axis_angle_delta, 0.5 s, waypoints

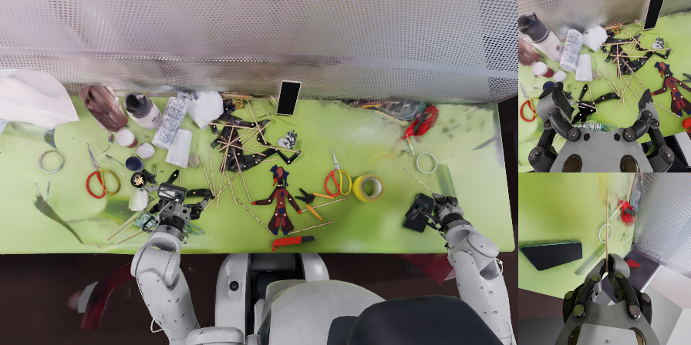R 333 -474 182, 66 -17 -73, 70 -18 69, 3. L 359 349 226, 81 -20 -56, -25 -97 -2, 121. Camera 294 195 1110, 13 -7 -99, -1 -100 7

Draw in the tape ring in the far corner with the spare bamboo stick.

right position: 1.2 14.6 2.2; rotation: 0.70 -0.16 0.69 28.4; gripper: 0.0
left position: 0.0 -0.2 0.0; rotation: -0.74 -0.04 -0.68 0.6
